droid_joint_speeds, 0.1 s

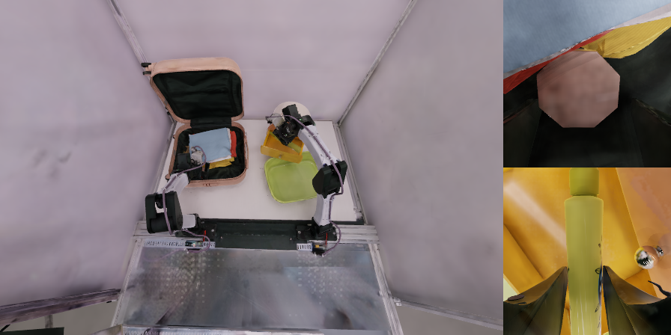R joints 22 115 116 -62 -2 -31, 439 -146 192, 45 21 -87, 74 -63 23, 30. L joints 8 77 37 -13 12 12, 304 321 43, 61 -12 -79, -15 -99 3, 81. Camera -165 19 969, 49 1 -87, 2 -100 0

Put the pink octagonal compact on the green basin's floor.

[-0.02, 0.17, -0.01, 0.04, -0.02, 0.11, 1.00, -0.01, 0.01, -0.03, 0.06, 0.00, 0.00, 0.05]
